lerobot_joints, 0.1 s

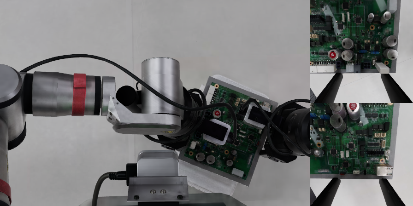R joints -41 -89 71 -128 128 -38 89, 205 -257 152, 9 24 -97, 91 -41 -2, 86. L joints -78 25 -79 -98 -117 -67 -66, 228 -66 157, -10 -23 -97, -91 40 0, 87. Camera 124 2 1175, 15 -1 -99, -4 -100 0
{"right_j1.pos": -41.0, "right_j2.pos": -88.8, "right_j3.pos": 71.2, "right_j4.pos": -128.2, "right_j5.pos": 127.7, "right_j6.pos": -38.2, "right_j7.pos": 89.0, "right_grip.pos": 99, "left_j1.pos": -77.7, "left_j2.pos": 25.1, "left_j3.pos": -79.1, "left_j4.pos": -97.8, "left_j5.pos": -116.7, "left_j6.pos": -67.5, "left_j7.pos": -66.0, "left_grip.pos": 100}

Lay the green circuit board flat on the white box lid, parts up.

{"right_j1.pos": -40.8, "right_j2.pos": -91.6, "right_j3.pos": 71.3, "right_j4.pos": -128.8, "right_j5.pos": 126.5, "right_j6.pos": -35.7, "right_j7.pos": 87.4, "right_grip.pos": 100, "left_j1.pos": -77.9, "left_j2.pos": 27.4, "left_j3.pos": -78.8, "left_j4.pos": -99.6, "left_j5.pos": -115.8, "left_j6.pos": -67.4, "left_j7.pos": -65.4, "left_grip.pos": 99}
